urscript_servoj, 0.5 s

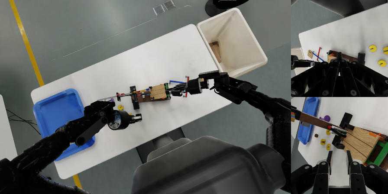R joints 15 -33 43 78 -95 32 22, 311 -110 149, 20 81 -55, 33 -59 -74, 26. L joints -105 29 38 -106 8 -28 8, 224 88 237, -19 -48 -86, 10 86 -50, 0. Camera 235 51 926, 11 -4 -99, -33 -94 0
servoj([0.2629, -0.5832, 0.7581, 1.3613, -1.6563, 0.5562, 0.3866]) # right
rq_move(180) # right
servoj([-1.8392, 0.4998, 0.6561, -1.8554, 0.1343, -0.4945, 0.1426]) # left
rq_move(255) # left

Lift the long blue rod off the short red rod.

servoj([0.4917, -0.6549, 0.5870, 1.3698, -1.9185, 0.7063, 0.3267]) # right
rq_move(177) # right
